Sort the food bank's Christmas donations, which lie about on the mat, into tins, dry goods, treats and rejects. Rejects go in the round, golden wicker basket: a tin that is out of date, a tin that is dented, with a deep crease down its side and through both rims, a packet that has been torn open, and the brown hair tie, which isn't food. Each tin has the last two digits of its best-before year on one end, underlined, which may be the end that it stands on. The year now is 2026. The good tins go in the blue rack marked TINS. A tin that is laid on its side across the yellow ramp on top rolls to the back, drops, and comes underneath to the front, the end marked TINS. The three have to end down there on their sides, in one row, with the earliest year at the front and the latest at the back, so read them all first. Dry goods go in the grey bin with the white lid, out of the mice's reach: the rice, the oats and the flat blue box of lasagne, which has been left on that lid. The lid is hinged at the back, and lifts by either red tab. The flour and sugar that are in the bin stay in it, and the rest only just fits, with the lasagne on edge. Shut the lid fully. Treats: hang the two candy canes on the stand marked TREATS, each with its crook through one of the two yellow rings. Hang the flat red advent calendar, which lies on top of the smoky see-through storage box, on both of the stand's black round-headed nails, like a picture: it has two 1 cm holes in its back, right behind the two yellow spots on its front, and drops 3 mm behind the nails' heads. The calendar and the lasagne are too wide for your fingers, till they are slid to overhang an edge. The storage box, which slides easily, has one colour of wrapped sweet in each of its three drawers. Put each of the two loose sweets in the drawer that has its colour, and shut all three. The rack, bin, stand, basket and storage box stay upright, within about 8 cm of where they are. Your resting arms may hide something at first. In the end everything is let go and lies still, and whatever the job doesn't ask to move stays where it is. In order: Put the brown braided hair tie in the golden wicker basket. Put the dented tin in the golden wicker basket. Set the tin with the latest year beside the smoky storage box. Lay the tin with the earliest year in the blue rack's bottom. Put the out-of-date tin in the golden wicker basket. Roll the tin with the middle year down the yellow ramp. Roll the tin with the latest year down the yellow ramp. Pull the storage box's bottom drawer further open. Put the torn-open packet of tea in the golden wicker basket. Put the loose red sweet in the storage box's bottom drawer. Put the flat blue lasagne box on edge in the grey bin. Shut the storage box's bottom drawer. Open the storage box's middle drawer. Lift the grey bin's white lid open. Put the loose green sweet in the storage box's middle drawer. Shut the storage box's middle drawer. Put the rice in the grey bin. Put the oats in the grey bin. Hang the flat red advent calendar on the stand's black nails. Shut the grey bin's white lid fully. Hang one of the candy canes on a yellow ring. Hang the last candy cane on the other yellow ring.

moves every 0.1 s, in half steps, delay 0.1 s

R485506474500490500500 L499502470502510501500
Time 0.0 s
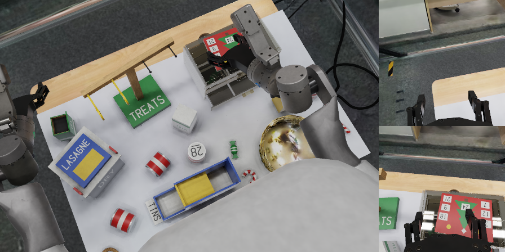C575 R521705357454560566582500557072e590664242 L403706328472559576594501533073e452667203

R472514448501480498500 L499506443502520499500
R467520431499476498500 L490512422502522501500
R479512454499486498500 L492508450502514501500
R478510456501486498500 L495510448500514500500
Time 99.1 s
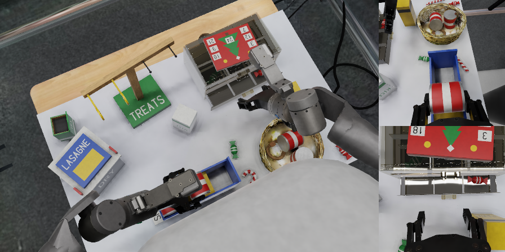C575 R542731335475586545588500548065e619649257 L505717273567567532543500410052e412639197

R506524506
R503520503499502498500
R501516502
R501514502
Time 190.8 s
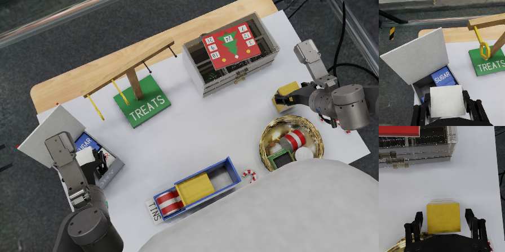C575 R568734338479587546591500542072e630615288 L440701285467571562588500547052e440655169

L436496491502468501490
L458496500502476501490e539524508
L469496512500476500490e554538529
L478498518500472500490
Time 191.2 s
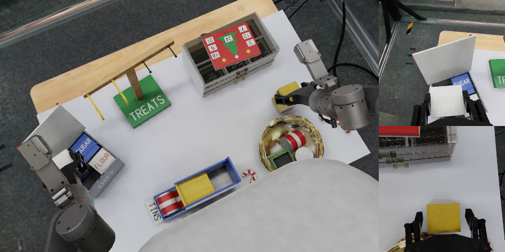C575 R568734338479587546591500542072e630615288 L430701284455571555578501563052e445658170

L480496523502476501490
L490502520502484501490
L492508514500488500490e551522524
L495510511500490500490e558520522
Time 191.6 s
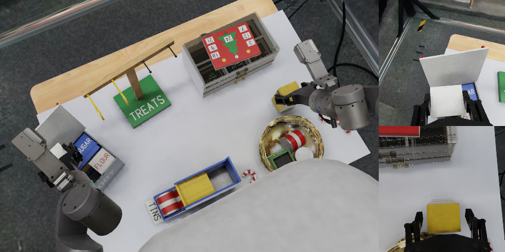C575 R568734338479587546591500542072e630615288 L426701287447570548568501573052e453664178

L496512507501490498490
L494512505501490498490
L491510508500490500490e539512522
L494504506500492500490e545510518
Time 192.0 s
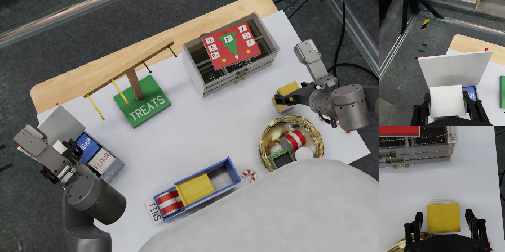C575 R568734338479587546591500542072e630615288 L426704289445571544563501578052e461666181

L499504502
hold
hold
hold
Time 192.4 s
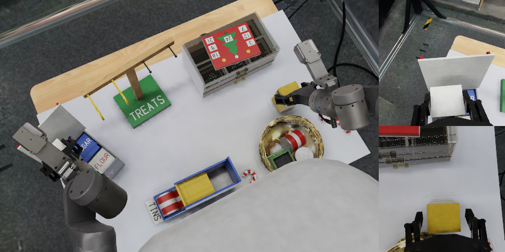C575 R568734338479587546591500542072e630615288 L425704290444571543561500579052e466667183

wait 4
L503500497506500508490
L507502492512500516490
L514508490509502513490
L514510490508504515490e518492468
L509504490513502519490e521490467
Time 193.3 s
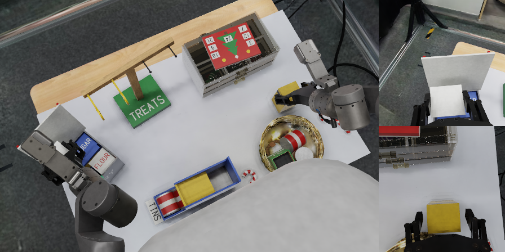C575 R568734338479587546591500542072e630615288 L425704288437561548561501579052e465666178

L517512486509500511490
L511516493
L504516499
L500514500
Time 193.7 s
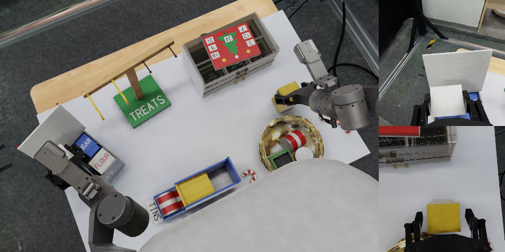C575 R568734338479587546591500542072e630615288 L427705287433554551561501579052e468665174

L501510498
L501510498e509500497
L501506496e511500497
L502506494497500497490
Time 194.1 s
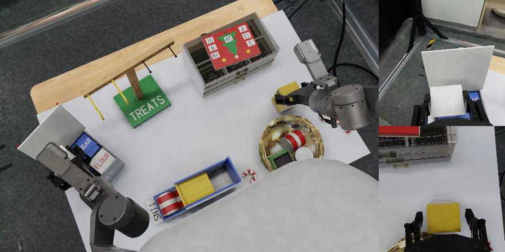C575 R568734338479587546591500542072e630615288 L427707287433554551561501579052e468665174

L498504501492500491490
L492502506491500487490
L487496509493498489490
L489498509494498492490
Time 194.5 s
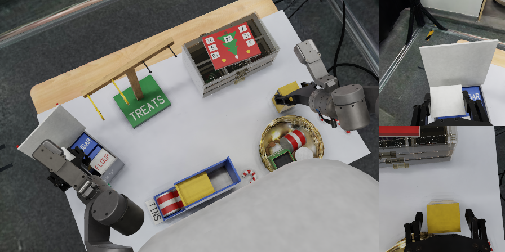C575 R568734338479587546591500542072e630615288 L427710286438562548562501579052e469665176

L489502509496498493490
L489504507497500495490
L492506506495500494490
L494508506495500494490
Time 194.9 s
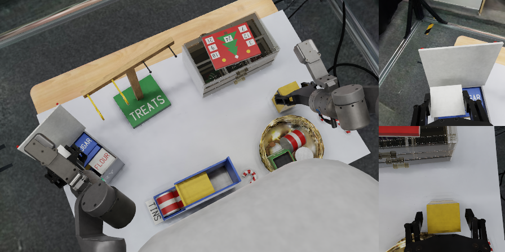C575 R568734338479587546591500542072e630615288 L425711288441566546562501579052e469666179

L492506506497498495490
L493508504497498495490
L492508506497500497490
L494504505
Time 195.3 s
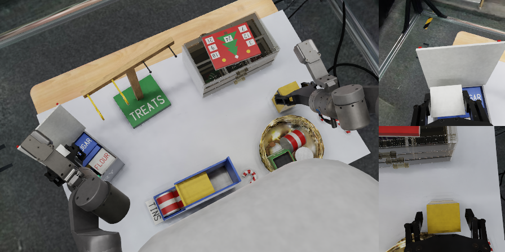C575 R568734338479587546591500542072e630615288 L425713288443570544562501579052e469667181

L497500503
hold
hold
R500500500500500500460 L499518502
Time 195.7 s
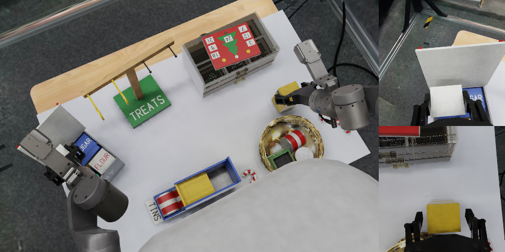C575 R568734338479587546591500542072e630615288 L424713289443570543562501579052e469667182

R500500500500500500460 L499532502
R500500500500500500460 L500536500
R500500500500500500460 L499528502
R500500500500500500460 L499524502
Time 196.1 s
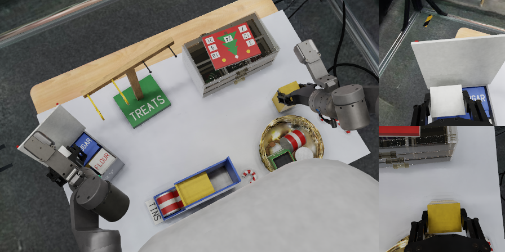C575 R568734338479587546591500542052e630615288 L424719289444570543561501579052e469667182

R500500500500500500460 L501518502
L501516502
L501514502e485500500
L500514500e484500499
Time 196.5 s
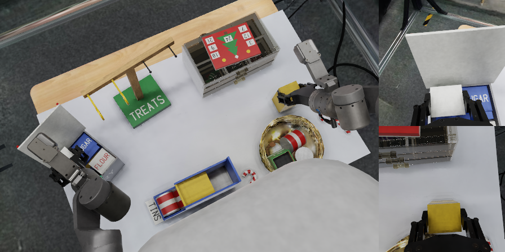C575 R568734338479587546591500542052e630615288 L424723289444570543561501579052e468667182

L498514499
L500510500
L501502502
hold
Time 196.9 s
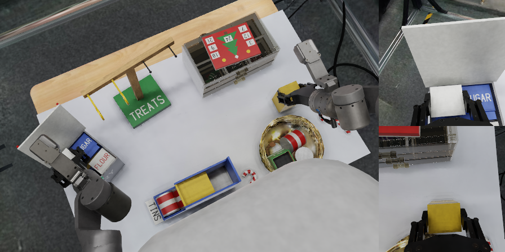C575 R568734338479587546591500542052e630615288 L424725289444571543561501579052e466667182

hold
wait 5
R487474496500498500490 L500500500501498498517
R472448489500494500490 L500500500501498498517
R466440494 L500500500500500500515
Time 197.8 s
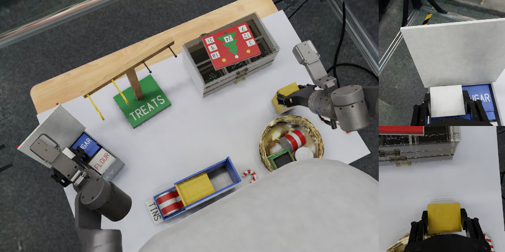C575 R567731336479587544590500543052e631614288 L424725289444570543561501579058e466667182

R454464492502492501490
R439486481502488501490
R427492478501488502490
R426494475499488502490 L503484497
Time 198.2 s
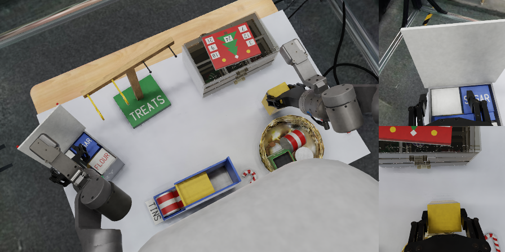C575 R557725333476587544587499549052e630614288 L424725289443570543561501579068e467667182

R428496476500488500490 L506464494
R426496475500488500490 L508456494
R426496475501486502490 L512460493501504498500
R426496475501486502490 L521464494501510498500
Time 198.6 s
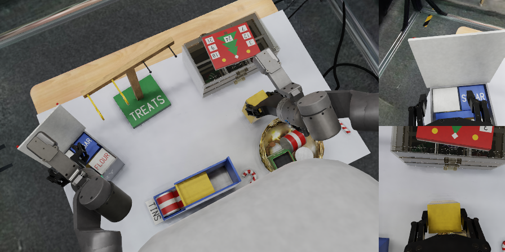C575 R543725328473587541583500556052e626621290 L425718289444570544562501578068e467667181

R430496475500488500490e475544501 L522466490500512500500
R428496476499488502490e473546500 L526480496500518500500
R428496476501488502490 L530494499500524500500
R432498477502488501490 L529502501500526500500
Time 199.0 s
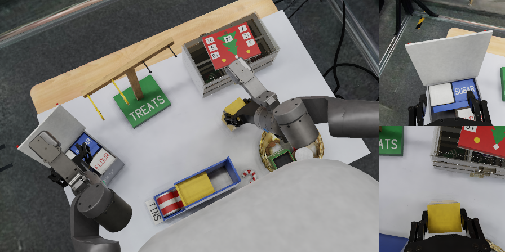C575 R529725322469587538577500563052e621629291 L430712288449570550570501571068e465665177

R430498476500488500490 L529504501500526500500
R429498478500488500490 L529502501498526499500
R429496478502488501490 L528502498498526499500
R431496479502488501490 L527500500501526498500
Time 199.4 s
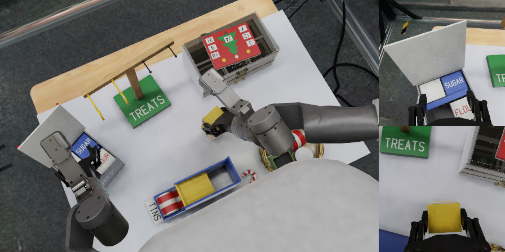C575 R515725316466587535572500570052e613636292 L435712289459570558582501557068e458662172

R430498476502488501490 L530502499498526499500
R431498479502488501490e455536497 L529502501498524499500
R433510480500488500490e452538494 L533502502500528500500
R435522480500490500490 L533500502500532500500
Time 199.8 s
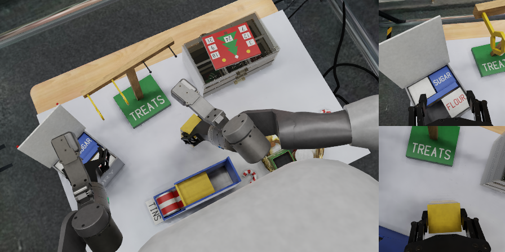C575 R502725311462587532565500576052e604643293 L441713289471571564591500541068e451659169

R452520485500492500490 L523500501500524500500
R476528495 L526498504500526500500
R496544505 L536498505500534500500
R503532505 L539498503500538500500
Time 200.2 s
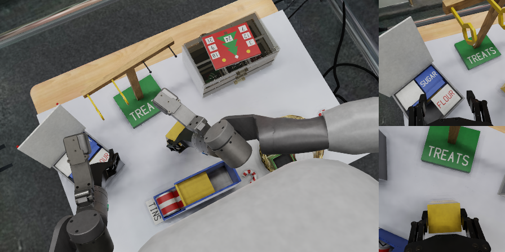C575 R494730308460587530561500579052e597647292 L447713290485571569598500522068e442655167

R504512501 L539500503500536500500
L539498503499536502500
L539500503499538502500
L537502503500538500500
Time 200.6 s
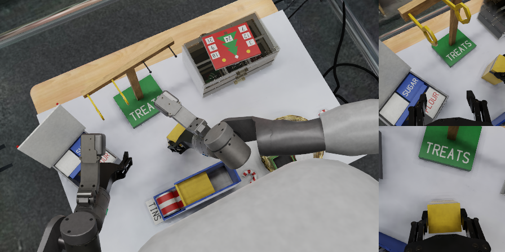C575 R494733308461587530561500579052e596648292 L456712291504570571600500495068e433650169

L534502504500536500500
L534502504499536502500
L536500505500538500500
L520500504500522500500
